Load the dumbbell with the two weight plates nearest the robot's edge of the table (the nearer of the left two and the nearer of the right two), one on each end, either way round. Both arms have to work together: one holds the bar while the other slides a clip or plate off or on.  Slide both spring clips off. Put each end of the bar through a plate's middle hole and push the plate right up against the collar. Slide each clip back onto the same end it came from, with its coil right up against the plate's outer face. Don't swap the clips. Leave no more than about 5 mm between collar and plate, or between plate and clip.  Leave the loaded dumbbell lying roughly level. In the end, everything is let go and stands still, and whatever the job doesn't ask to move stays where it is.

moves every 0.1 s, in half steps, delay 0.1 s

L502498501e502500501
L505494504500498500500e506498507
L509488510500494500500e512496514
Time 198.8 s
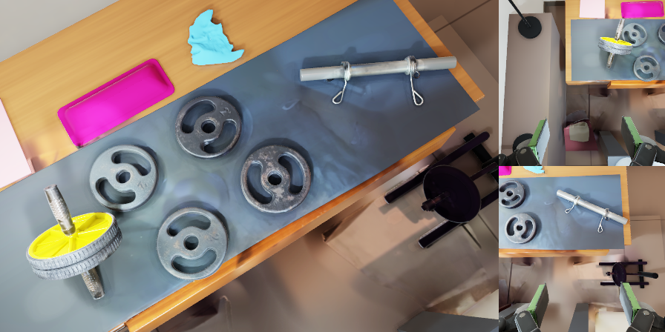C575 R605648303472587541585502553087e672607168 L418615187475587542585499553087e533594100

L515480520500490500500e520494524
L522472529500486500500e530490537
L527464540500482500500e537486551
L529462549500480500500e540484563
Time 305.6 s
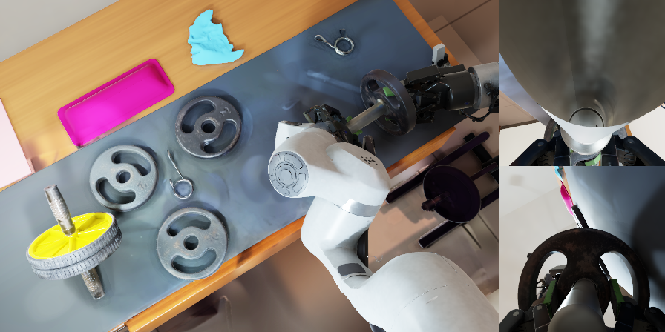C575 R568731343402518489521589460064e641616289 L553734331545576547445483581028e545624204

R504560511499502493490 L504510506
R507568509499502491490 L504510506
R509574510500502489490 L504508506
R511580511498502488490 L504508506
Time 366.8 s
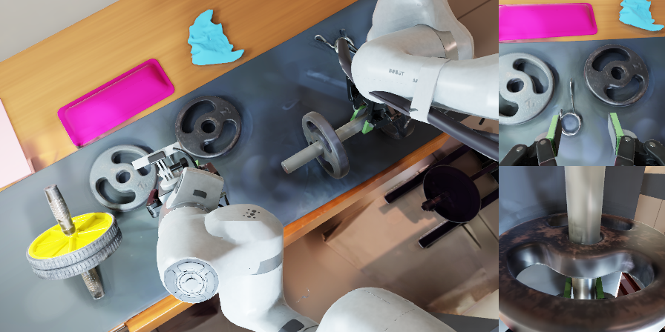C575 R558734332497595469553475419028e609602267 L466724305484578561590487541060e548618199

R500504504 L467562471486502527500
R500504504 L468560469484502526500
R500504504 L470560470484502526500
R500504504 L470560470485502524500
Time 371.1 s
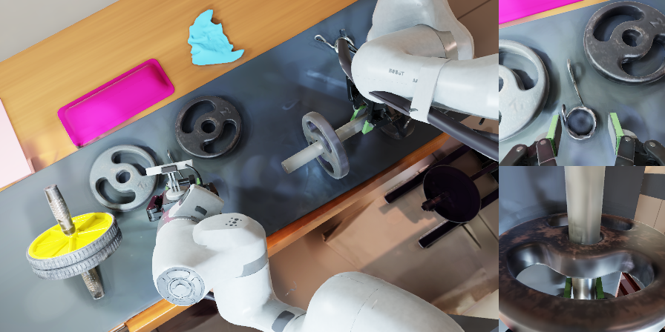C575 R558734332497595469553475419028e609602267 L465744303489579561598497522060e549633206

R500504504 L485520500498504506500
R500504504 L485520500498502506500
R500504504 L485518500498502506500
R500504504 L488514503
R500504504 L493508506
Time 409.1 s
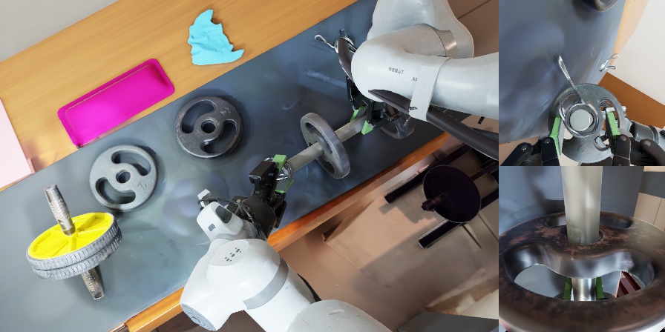C575 R558734332497595468552475419028e609602267 L517729309543543579476421556054e531608199

R501504507
R501504507
R501504507
R501504507
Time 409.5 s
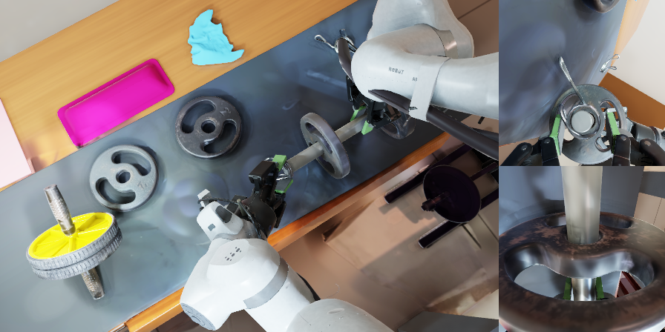C575 R558734332497595468552475419028e609602267 L517730309543543579477421556054e532608199

R501504507
R501504507
R501504507
R501504507 L500500500495498496500
R501504507 L500502500492496492500
R501504507 L499504502489496489500
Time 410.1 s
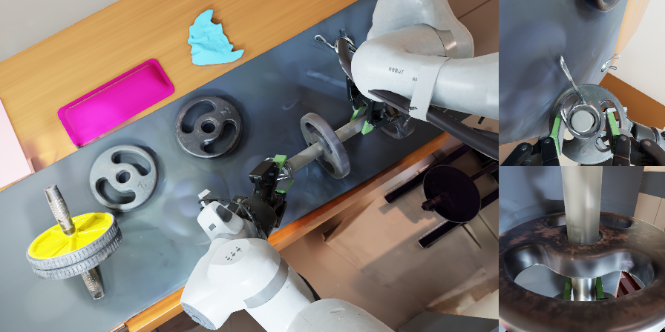C575 R558734332497595468552475419028e609602267 L517730309543543579475421557054e532608199

R501504507 L497504501488496488500
R501504507 L497504501490496493500
R501504507 L497504501493496497500
R501504507
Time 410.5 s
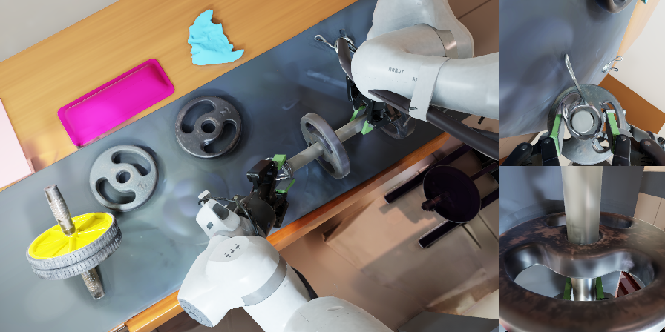C575 R558734332497595468552475419028e609602267 L517730309544545578470426560054e531608199

R501504507
R501504507
R501504507
R501504507
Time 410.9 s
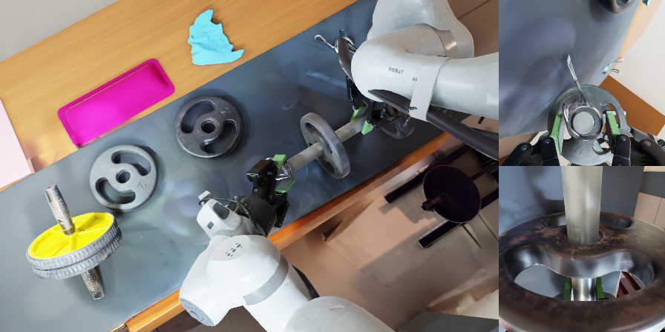C575 R558734332497595468552475419028e609602267 L517731309544545577469427561054e531608199

R501504507
R501504507
R501504507
R501504507
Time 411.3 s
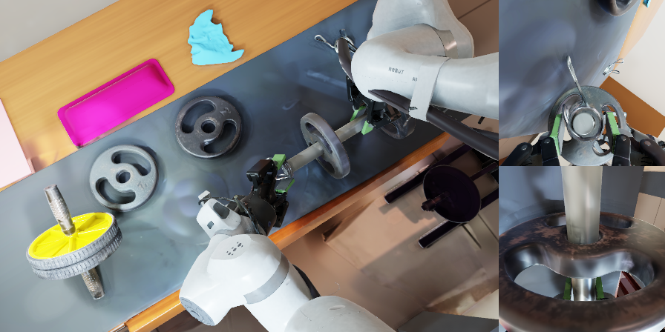C575 R558734332497595468552475419028e609602267 L517731309544546577470427561054e531608199

R501504507 L500496500500500500460
R501504507 L500496500500500500460
R501504507 L500496500500500500460
R501504507 L500494500501500498461
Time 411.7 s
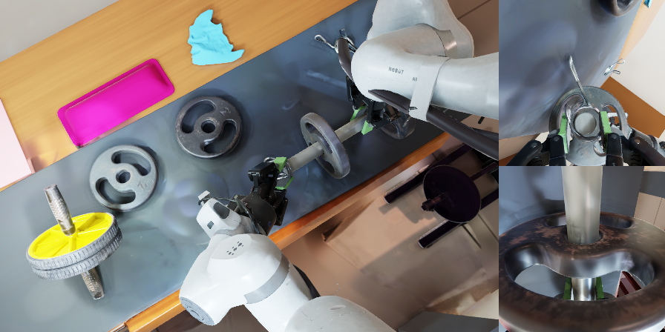C575 R558734332497595469552475418028e609602267 L517731309544547577470427561038e531608199

R501504507 L500494500501500498461
R501504507 L500494500501500498461
R501504507 L500494500
R501504507 L500494500
R501504507 L500494500
R501504507 L500494500
R501504507 L500494500
R501504507 L500494500
R501504507 L500494500
R501504507 L500494500
R501504507 L500494500
R501504507 L500496500
R501504507 L500496500
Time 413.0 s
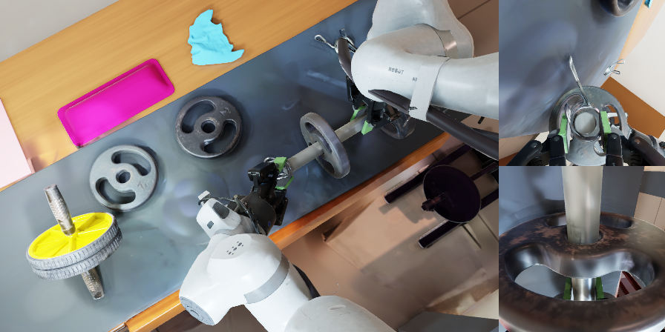C575 R558734332497595469552475418028e609602267 L517731309544547577470427561038e531609200

R501504507 L500496500
R501504507 L502496501508506497490
R501504507 L503498503516512494490
R501504507 L507500505514514502490
R502506505 L508506506512512514490
R501506507 L511506509509502519490
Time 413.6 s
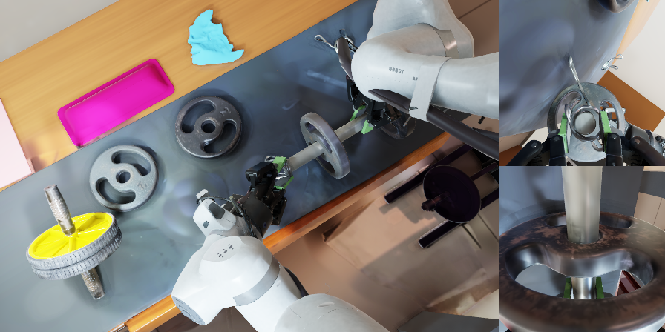C575 R558733332497595469552475418028e609602267 L517731309548542577470426560038e530609201

R501506507 L515506511508492523490
R501506507 L516506513508482517490
R501504507 L518502514512476507490
R502504505 L520500513513486499490
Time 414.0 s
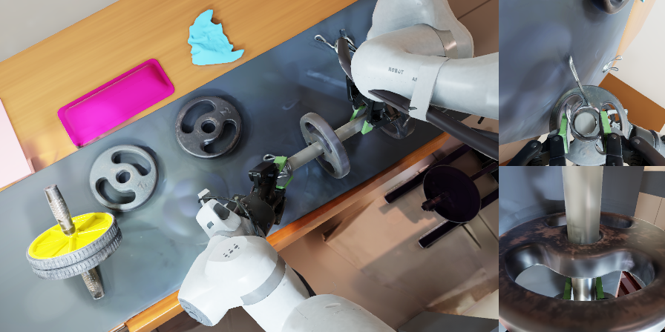C575 R558734332497595469552475418028e609602267 L517731310543543579472423557038e531609200

R502504505 L518500510514496493490
R502504505 L518500510512510497490
R502504505 L521500511512518498490
R502504505 L523500512507514505490
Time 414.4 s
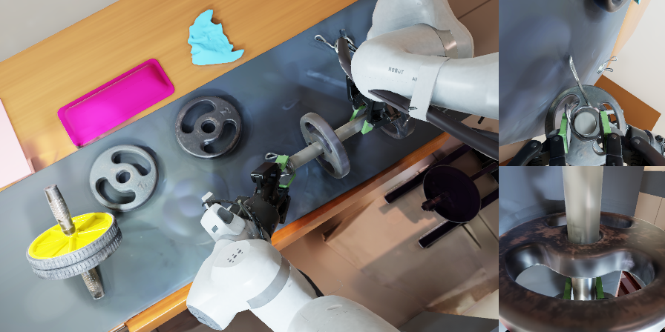C575 R558734332497595469552475418028e609602267 L518731310543540581469422554038e532610200

R502504505 L525500513502510512490
R502504505 L525500513502502512490
R502504505 L523498512502498510490
R502504505 L521498511503498508490
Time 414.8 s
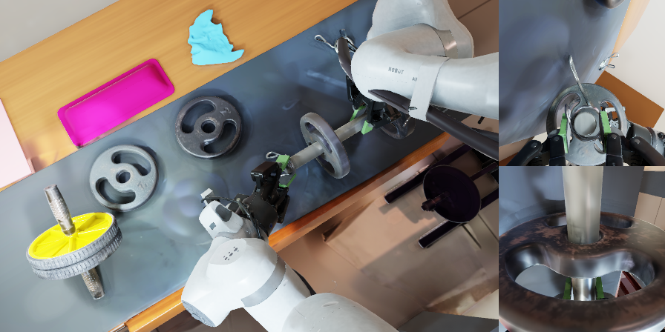C575 R558734332497595469552475418028e609602267 L519731311545540580471422555038e531611201

R502504505 L518498510504498506490
R502504505 L518496510504496506490
R502504505 L516496509504496506490
R502504505 L516496509504496506490
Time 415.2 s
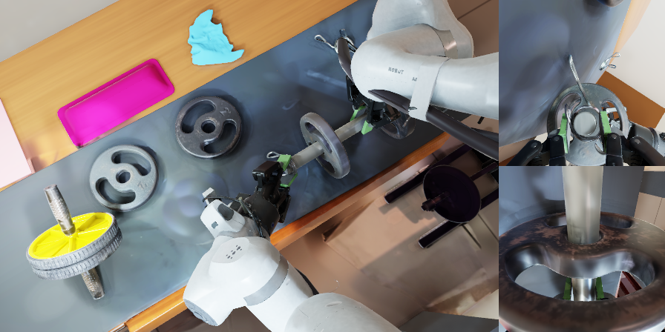C575 R558734332497595469552475418028e609602267 L519731311545541580472422556038e532610201

R502504505 L514496508505498504490
R502504505 L510496507
R502504505 L507498505
R502504505 L507498505
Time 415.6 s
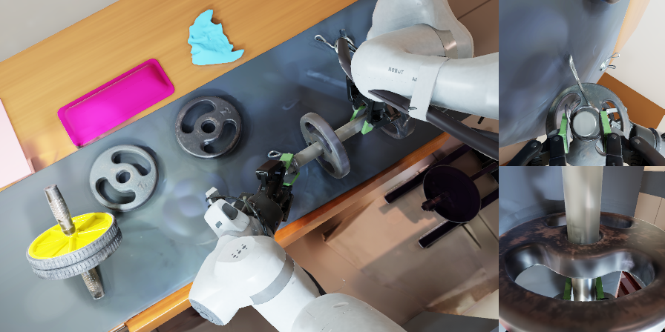C575 R558734332497595469552475418028e609602267 L520731311544541580472421555038e533610200

R502504505 L512502507504504500490
R502504505 L518506510506510496490
R502504505 L520508513503512499490
R502504505 L526510516500512504490
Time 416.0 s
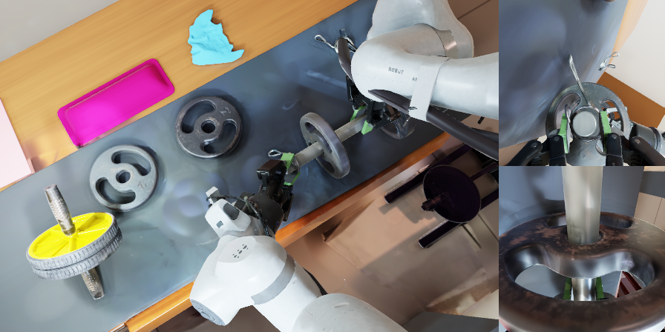C575 R558734332497595469552475418028e609602267 L521731312544540580473420554038e533611200

R501504507 L527512518498504506490
R501504507 L527514518495496507490
R501506507 L525514517497490503490
R501504507 L523514517499486497490
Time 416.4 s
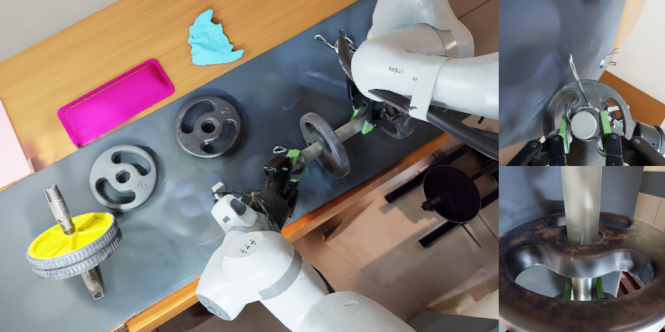C575 R558734332497595468552474418028e609602267 L524731314543541580475420554038e534611200

R501504507 L522512516502492494490
R499504506 L522512516504502491490
R499504506 L520510515503504493490
R500504504 L525510517503512493490
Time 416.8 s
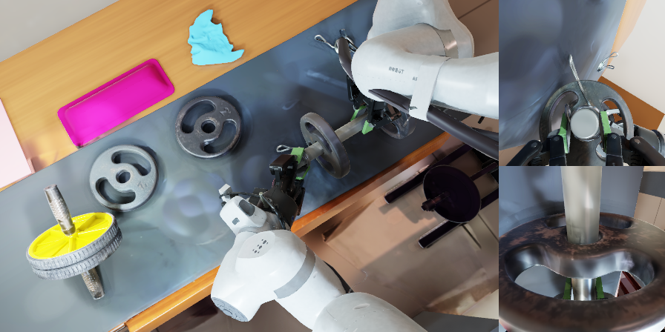C575 R558734332497595469552474418028e609602267 L526731315539540583471420553038e536611200

R500504504 L529510519502518494490
R500504504 L531510520502520494490
R500504504 L536510522501518498490e513528516
R500504504 L535512524497512501490e519526511
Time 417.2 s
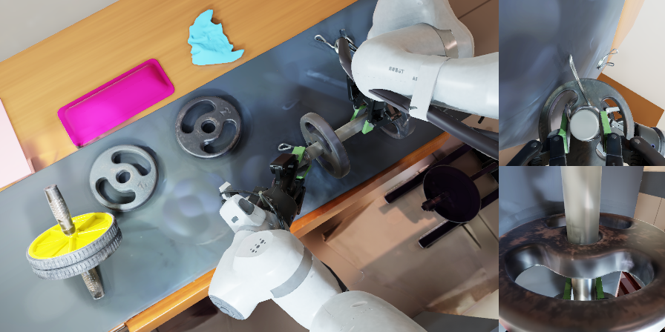C575 R558734332497595469552475418028e609602267 L527731315542539582472419552038e536612200

R498504504 L531512520495508502490
R498504504 L522514514493506501490
R498504504 L513514510494506499490
R498504506 L508514508494506498490
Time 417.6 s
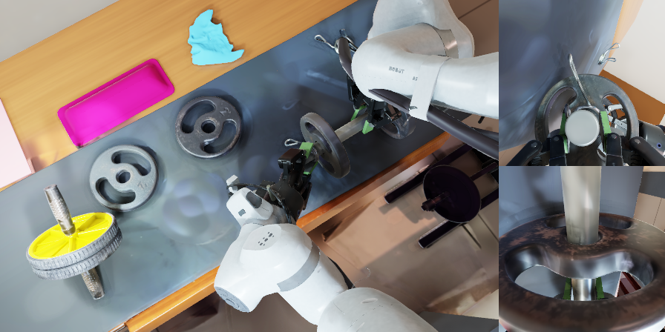C575 R558734332497595468552474418028e609602267 L530731317543539581475419552038e537613200

R498504506 L506514507494506498490
R498504506 L506514507494506498490
R498504506 L505514504494504498490
R498504504 L501512503
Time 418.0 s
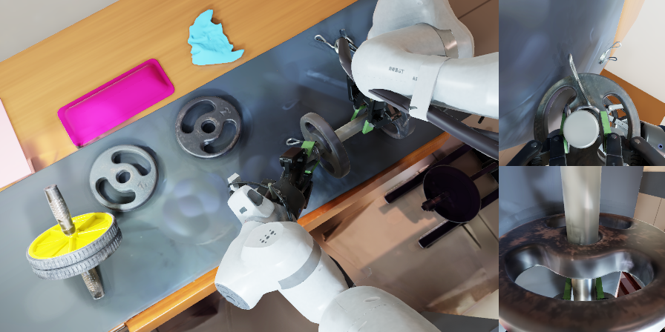C575 R558734332497595469552474418028e609602267 L531731318544540580475419554038e538613201

R498504506 L496510498
R500504504 L493508497
R500504504 L489508495
R500504504 L489508495
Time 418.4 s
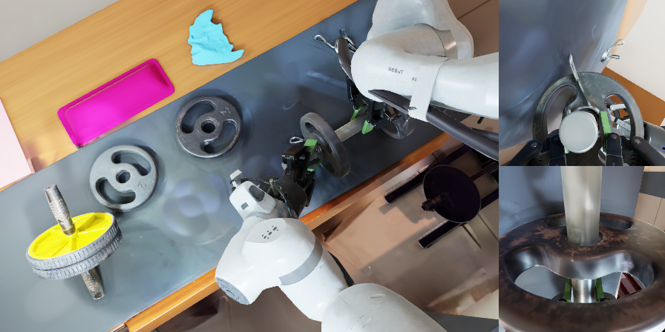C575 R558734332497595469552475418028e609602267 L532731319546540579475420555038e539615201

R500504504 L489508495
R498502504 L494508498501504498490
R497502503 L500506500502508494490
R495502502 L503506503500508500490
R493502501 L508506506498506506490
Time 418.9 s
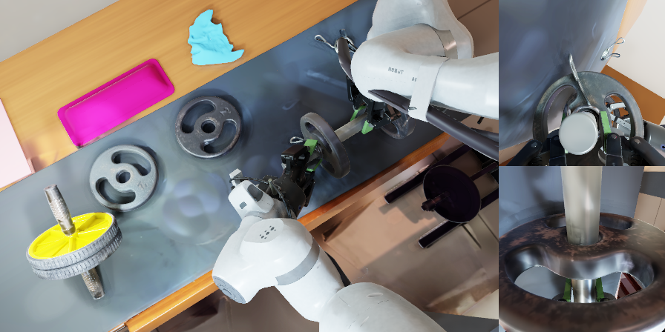C575 R558734332497595469552475418028e608602267 L532731319548539579475420555038e539615202

R494502499 L511504509494496508490
R492502499 L517504512493486510490
R490502498 L522502514498480506490
R488502497 L525500517500476500490
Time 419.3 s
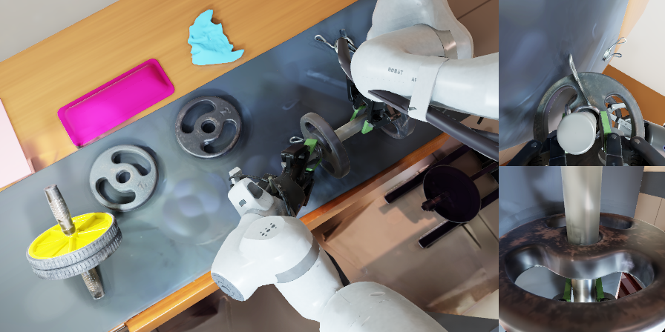C575 R558734332497595469551475418028e608602267 L532732319547541578477420556038e539615201

R487502494 L531498520506484492490
R485502494 L532498518509494489490
R485502494 L530498517508504492490
R485502494 L530498517506510496490
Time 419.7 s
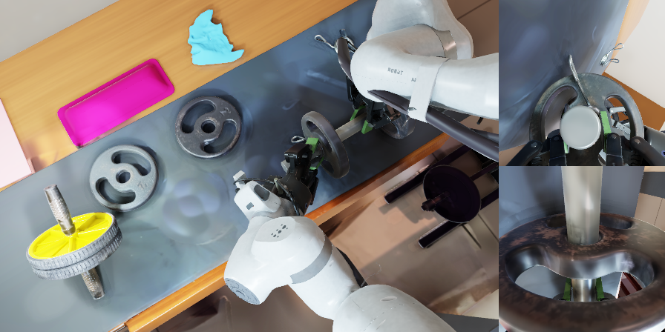C575 R558734332497595469551475418028e608602267 L533732320543541581473421555038e541615200

R485502494 L530498517503506497490
R485502494 L528498516502502501490
R485502494 L528498516
R485502494 L528498516
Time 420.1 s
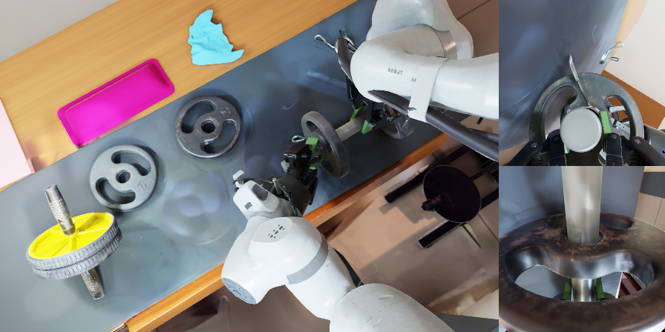C575 R558734332497595469551475418028e608602267 L533732320544540580473421554038e541615201

R485502494 L528498516
R485502494 L528498516
R485502494 L528498516
R485502494 L528498516
R485502494 L528498516
R485502494 L528498516
R485502494 L519502511
R485502494 L512506503499500502490
R493500497501500503534 L511506505499500502524
R502500501501500503534 L511504505499500502524
R502500501501500503534 L505500493499500502524
R503496497499500502527 L498494484499500502518
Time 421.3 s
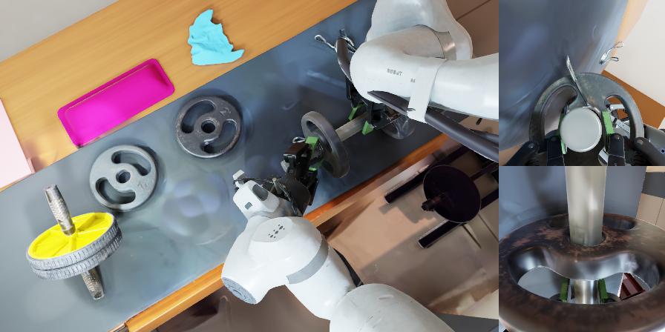C575 R558735333497595470551475418041e608602268 L533731320544540580473421554049e541615201

R505456504499500502515 L487486464499500502506
R503416514 L477478447
R502412516 L479476447
R506392516 L468470432
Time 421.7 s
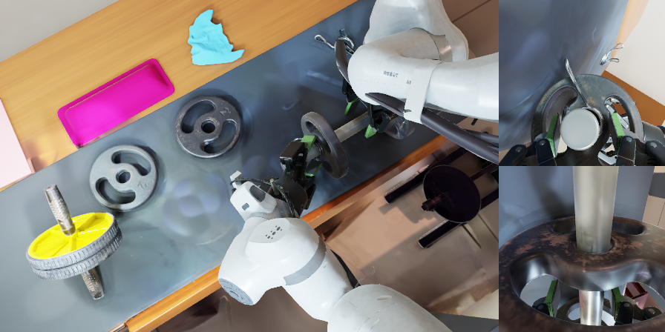C575 R557736334497596471551476417062e608603268 L531731318544541580474421555062e540614200

R512380514 L460466422
R514392508 L464468428
R516382513 L456452416
R518376514 L452438408
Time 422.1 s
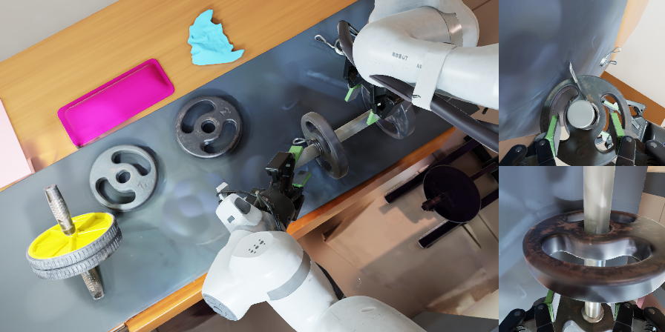C575 R556726338496596471551477417062e609601267 L525729312543542580473421556062e537610198

R532384531500488500500 L465434420492500503508
R546392546506478501500 L482436436482500507508
R561410561512466503500 L500440454472498510508
R571424568515458504500 L510446467465496511500
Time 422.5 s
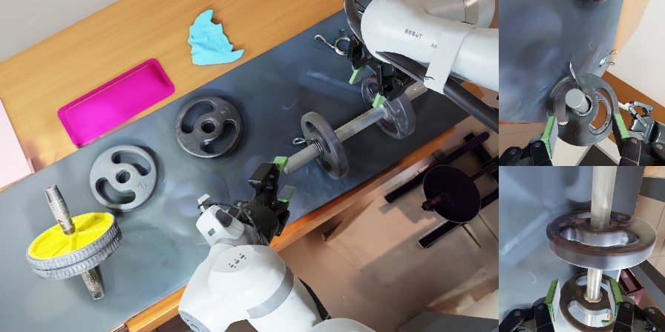C575 R557716344496596474556481420062e611599265 L517723305543547577476424560069e532602192

R562438548510466502500 L511462474473496508500
R557444550512466503500 L508466482472498510500
R551446554515462504500 L501470483469498511500
R549448564521454507500 L499468487464496513500
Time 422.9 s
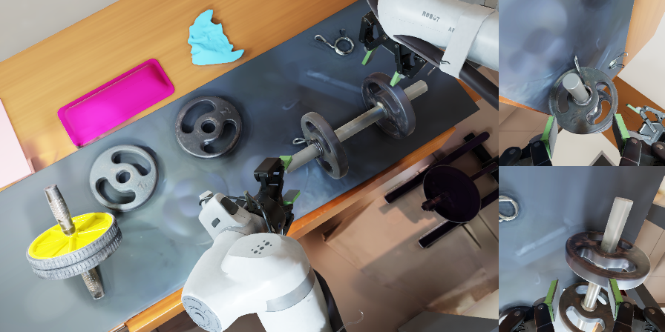C575 R564712353497598479570488430062e613599266 L519717302540561568479434572070e530596185

R550448571524452506500 L499458493463496515500
R548452571524450506500 L504450495463494515500
R543454566524450506500 L507448499466494514500
R536456563521450507500 L510444502466494514500
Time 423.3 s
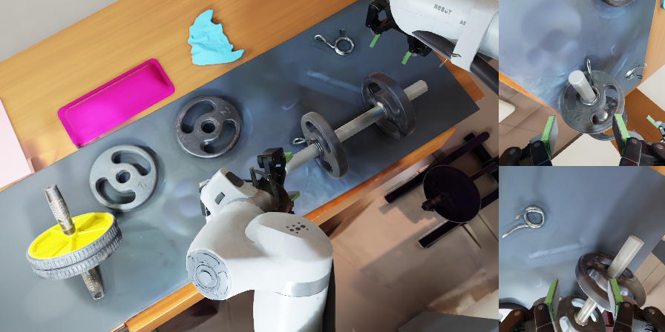C575 R568710363496599490585499448062e615599267 L518713302535577553482450585070e530594182

R530460561521450507500 L513444506466494514500
R525466559521450507500 L519442511467492512500
R521472557523452508500 L528442516467492510500
R516478555524452506500 L535444526467490510500
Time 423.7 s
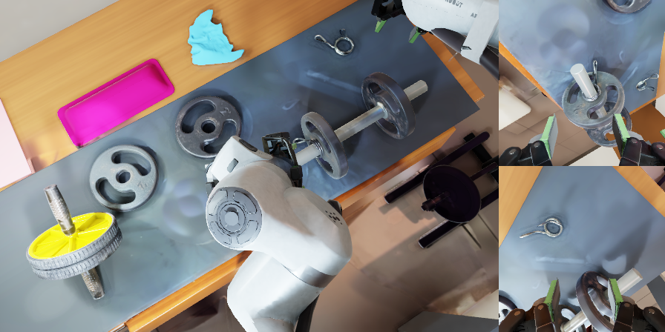C575 R571709372492600500595508471062e616599269 L520705303527589537482467593070e531593180

R513482551523452508500 L539446536467490512500
R510484543521452507500 L546452550470486513500
R508486538519454506500 L551460563472486514500
R507482525515464506500 L543476558480488515500
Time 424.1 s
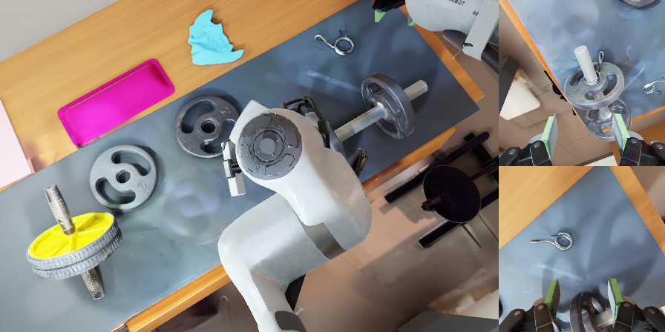C575 R571710381487599510599513497062e618601271 L526694306523595522476483596070e534594181

R502482520514466508500 L547492564486488513500
R498482519514466508500 L551500570491484511500
R496480514511470509500 L544502565494486508500
R494484515513468510500 L548512571495484507500
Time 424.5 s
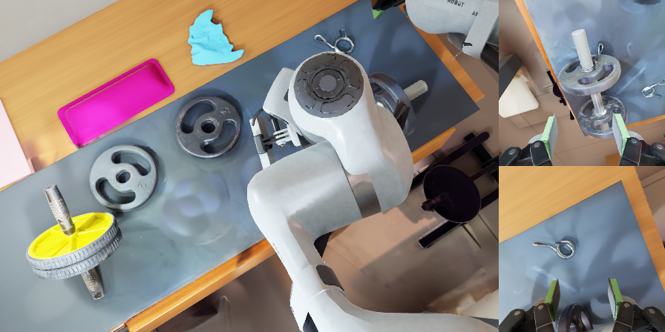C575 R570713385483597515598514516062e619602273 L535691313516597516469490594070e541601186

R493486517514464513500 L554522573496482505500
R494484513512470512500 L548524566497486503500
R493488510513468510500 L550540567497486501500
R491488511515466511500 L550552567496484500500e503578564
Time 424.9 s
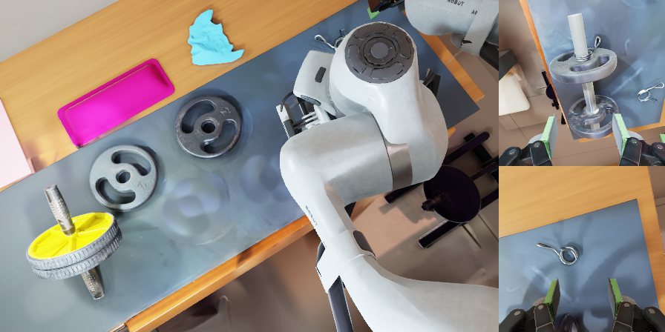C575 R568715388477596519593516533062e620604276 L543694320510599514460491591070e546610192

R491486507513470510500 L542548559496486498500
R489488506513468510500 L536560553493486497500
R487488505515466511500 L530568548490488498500
R489486506513468510500 L523560543490490498500
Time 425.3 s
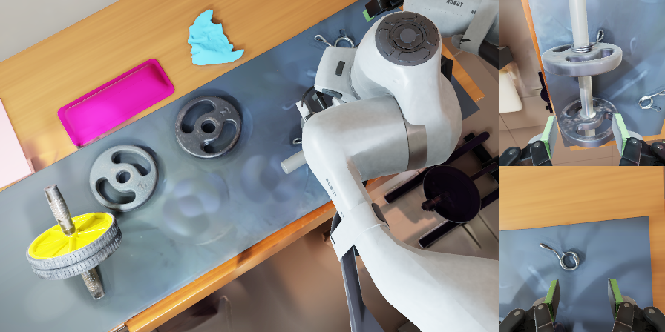C575 R566718390471593521586515549062e622606278 L549702325507599510453494588070e548619199

R485490504514464513500 L522568540493492497500
R483494504517460512500 L519574537493496495500
R478500501520456513500 L519576532496498494500
R477504499520454513500 L517576531499500491500
